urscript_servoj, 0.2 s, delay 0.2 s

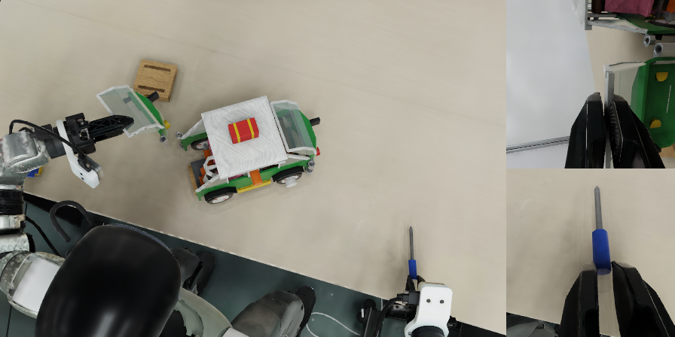R joints 27 -70 -7 15 59 -8 38, 223 -365 38, 80 23 -56, 30 -95 3, 12. L joints -8 47 29 6 16 -64 -47, 279 190 155, 67 -71 -21, -17 14 -98, 5. Camera 55 -128 928, 28 11 -95, 36 -93 0
servoj([0.4789, -1.2167, -0.1228, 0.2692, 1.0276, -0.1321, 0.6582]) # right
rq_move(217) # right
servoj([-0.1316, 0.8194, 0.5022, 0.1011, 0.2857, -1.1209, -0.8140]) # left
rq_move(240) # left

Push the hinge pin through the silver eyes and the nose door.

rq_move(255) # right
servoj([-0.1446, 0.8004, 0.5004, 0.1529, 0.3189, -1.1879, -0.7891]) # left
rq_move(255) # left
